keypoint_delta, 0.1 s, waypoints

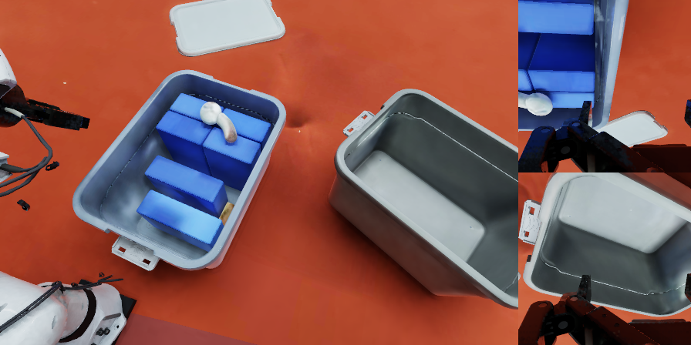R 453 432 74, 16 86 48, -95 0 32, 88. L -384 439 354, 15 87 48, -95 -2 33, 87. Camera 855, 0 89 46, 100 0 0

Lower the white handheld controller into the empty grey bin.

R483502512
